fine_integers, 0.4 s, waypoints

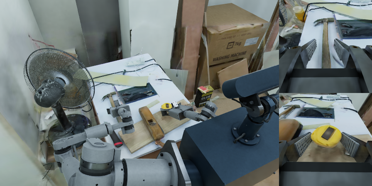R 449 -89 67, 81 7 -58, 8 -100 0, 69. L 575 201 64, 75 -3 -66, -3 -100 1, 46. Camera -197 368 939, 66 -28 -69, -39 -92 0
44871,-8851,6716,-27576,-1135,-14223,6932,57463,20123,6380,28371,-284,12940,4637

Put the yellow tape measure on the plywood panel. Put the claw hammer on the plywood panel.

43326,-8375,5843,-27606,-1219,-14216,2862,57463,20123,6380,28343,-329,12964,4777
